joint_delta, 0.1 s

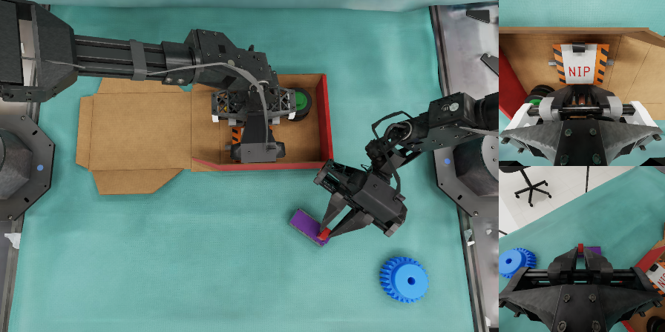R joints -2 3 58 99 41 -143, -120 -147 71, -62 49 -61, 61 79 1, 11. L joints 11 36 -7 0 61 99, 101 -12 17, 0 1 -100, -4 100 1, 28. Camera -140 10 680, 21 -2 -98, -1 -100 2

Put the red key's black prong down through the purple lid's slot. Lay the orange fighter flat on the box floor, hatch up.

R500516502516504480489 L500500500500500500472
